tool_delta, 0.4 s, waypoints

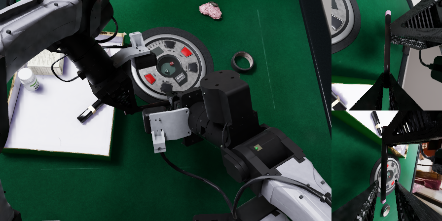R 77 581 248, -44 68 58, -18 -70 69, 33. L -5 584 235, 59 67 -44, 27 -68 -68, 11. Camera 704, 10 93 37, 99 -11 0

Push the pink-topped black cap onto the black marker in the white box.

R499499459503500501510 L420446425561523496489
